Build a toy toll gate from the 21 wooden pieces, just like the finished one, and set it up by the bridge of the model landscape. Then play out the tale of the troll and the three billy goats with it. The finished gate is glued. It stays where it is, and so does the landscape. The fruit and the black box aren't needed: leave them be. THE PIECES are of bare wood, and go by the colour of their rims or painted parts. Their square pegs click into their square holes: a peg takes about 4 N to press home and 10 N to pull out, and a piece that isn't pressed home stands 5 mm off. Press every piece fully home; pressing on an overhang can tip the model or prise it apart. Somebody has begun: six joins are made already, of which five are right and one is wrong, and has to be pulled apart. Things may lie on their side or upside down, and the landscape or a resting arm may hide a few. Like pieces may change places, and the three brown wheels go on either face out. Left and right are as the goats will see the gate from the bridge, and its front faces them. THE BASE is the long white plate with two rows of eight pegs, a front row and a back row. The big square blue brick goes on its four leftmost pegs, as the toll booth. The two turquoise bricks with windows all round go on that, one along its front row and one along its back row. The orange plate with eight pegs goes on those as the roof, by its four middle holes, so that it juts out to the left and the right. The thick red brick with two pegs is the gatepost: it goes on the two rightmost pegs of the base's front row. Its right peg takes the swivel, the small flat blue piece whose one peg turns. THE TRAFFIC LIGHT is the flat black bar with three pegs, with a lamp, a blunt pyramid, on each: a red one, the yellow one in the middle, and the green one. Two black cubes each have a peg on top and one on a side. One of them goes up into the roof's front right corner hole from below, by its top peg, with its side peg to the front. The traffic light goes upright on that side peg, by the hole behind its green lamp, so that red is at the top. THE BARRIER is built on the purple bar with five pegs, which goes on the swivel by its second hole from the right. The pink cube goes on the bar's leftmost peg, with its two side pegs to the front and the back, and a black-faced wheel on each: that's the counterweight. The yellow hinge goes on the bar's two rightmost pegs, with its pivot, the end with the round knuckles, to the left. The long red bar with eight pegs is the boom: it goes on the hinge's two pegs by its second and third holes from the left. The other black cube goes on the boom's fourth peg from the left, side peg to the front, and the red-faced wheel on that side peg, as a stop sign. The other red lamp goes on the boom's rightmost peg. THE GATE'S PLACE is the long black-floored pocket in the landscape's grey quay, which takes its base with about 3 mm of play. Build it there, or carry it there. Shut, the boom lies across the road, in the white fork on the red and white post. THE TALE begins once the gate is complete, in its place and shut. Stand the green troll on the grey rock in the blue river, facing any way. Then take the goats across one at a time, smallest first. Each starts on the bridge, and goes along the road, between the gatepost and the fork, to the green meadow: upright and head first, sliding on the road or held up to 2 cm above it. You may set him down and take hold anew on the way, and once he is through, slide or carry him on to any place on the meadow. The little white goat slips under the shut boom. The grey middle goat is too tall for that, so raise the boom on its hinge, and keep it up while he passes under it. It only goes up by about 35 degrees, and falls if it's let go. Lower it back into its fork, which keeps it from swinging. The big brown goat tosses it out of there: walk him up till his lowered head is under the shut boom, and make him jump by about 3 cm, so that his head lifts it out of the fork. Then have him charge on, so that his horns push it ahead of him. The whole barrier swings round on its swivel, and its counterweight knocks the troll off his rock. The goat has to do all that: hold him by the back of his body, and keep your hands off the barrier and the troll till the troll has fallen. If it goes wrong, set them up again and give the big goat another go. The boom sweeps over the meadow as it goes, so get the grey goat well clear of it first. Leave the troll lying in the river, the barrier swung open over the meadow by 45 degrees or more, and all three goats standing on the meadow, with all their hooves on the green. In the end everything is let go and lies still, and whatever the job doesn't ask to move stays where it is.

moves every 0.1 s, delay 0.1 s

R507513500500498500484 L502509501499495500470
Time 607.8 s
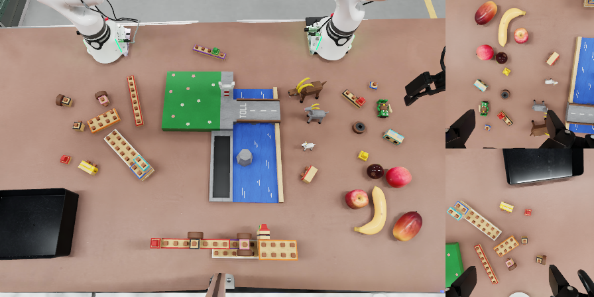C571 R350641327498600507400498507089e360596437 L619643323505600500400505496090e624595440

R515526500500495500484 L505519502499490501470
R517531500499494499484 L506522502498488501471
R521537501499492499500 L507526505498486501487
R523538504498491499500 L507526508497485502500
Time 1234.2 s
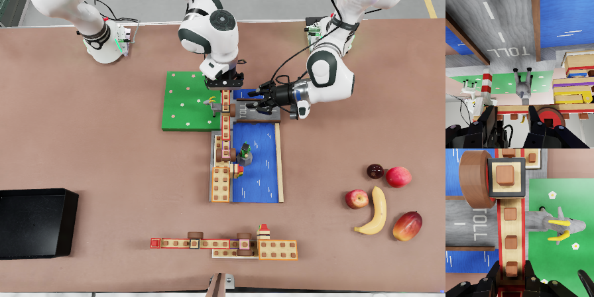C571 R502732389501600501400501499031e401611427 L522728375415551515482500402047e609599432

R499502500
R499502500
R499502500
hold
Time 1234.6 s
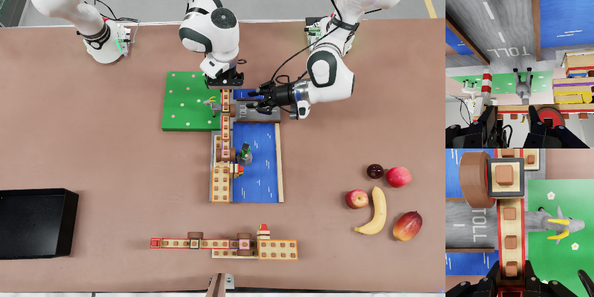C571 R502732389500600499400500501031e401611427 L522728375415551515482500402047e609599432

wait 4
R499501501
R499500501
R499500501500500500517
R499500501500500500517
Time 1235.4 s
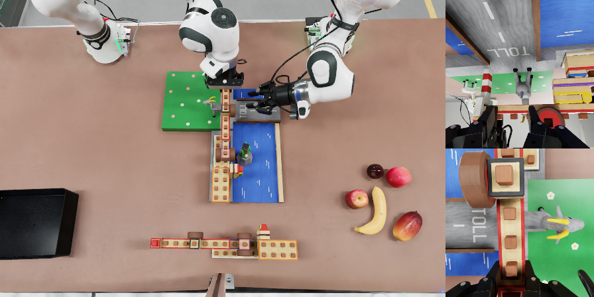C571 R502732389500600498400500501032e401611427 L522728375415551515482500402047e609599432

R499500501500500500517
R500500501500500500510
R502499501
R502499502
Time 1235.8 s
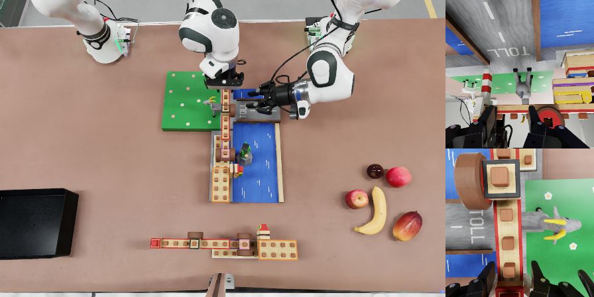C571 R501732388499600498400499502048e401611427 L522728375415551515482500402047e609599432

R502499502
R502499502
R502499502
R502499502
R502499501
R502487501
R501476500
R501465500
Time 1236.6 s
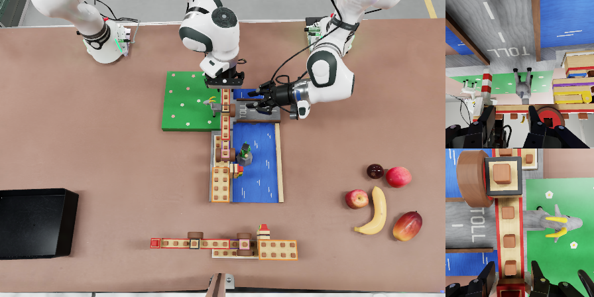C571 R502731389500600498400500501048e400610428 L522728375415551515482500402047e609599432

R499457500
R496456500502501500500
R494457499503502499500
R492465499504510498500
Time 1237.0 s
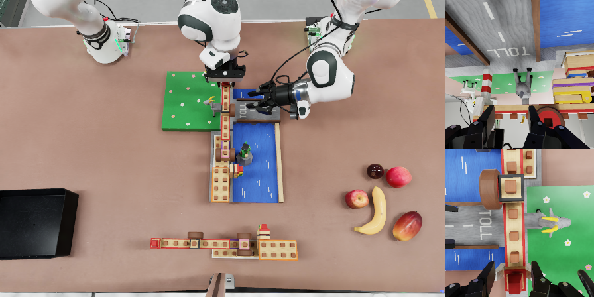C571 R502720388500600495400500502048e398608430 L522728375416551515482500402047e609599432

R491473498504516496500
R489480497504522496500
R486484498504526495500
R484488497504527495500
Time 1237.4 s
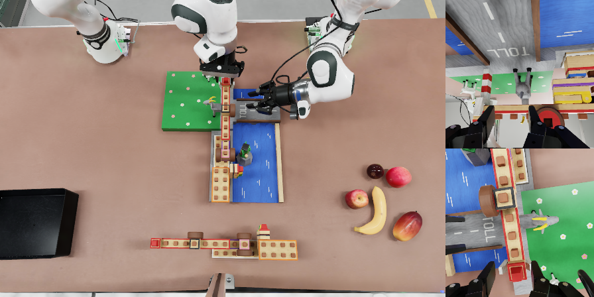C571 R500712386502600496402503519048e394604433 L522728375416551515482500402047e609599432

R483489496504528494500
R484490495504529493500
R484491495504529493500
R484493495504529493500
